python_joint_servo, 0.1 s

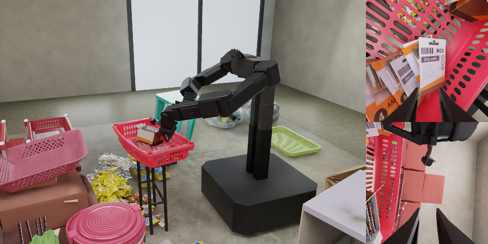R joints -46 38 81 -101 48 -10 36, 485 -54 190, 86 51 7, -15 10 98, 23. L joints 73 -24 -91 60 94 -11 -69, 540 110 97, -8 -29 -95, -67 -69 27, 29. Camera 1013 1695 797, -31 -89 -34, -94 33 0
right.servo_j([-0.802, 0.671, 1.417, -1.764, 0.836, -0.176, 0.627])
right.gripper.move(0.023)
left.servo_j([1.280, -0.427, -1.593, 1.050, 1.645, -0.191, -1.211])
left.gripper.move(0.029)

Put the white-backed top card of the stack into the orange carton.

right.gripper.move(0.024)
left.servo_j([1.265, -0.433, -1.605, 1.040, 1.634, -0.193, -1.207])
left.gripper.move(0.030)
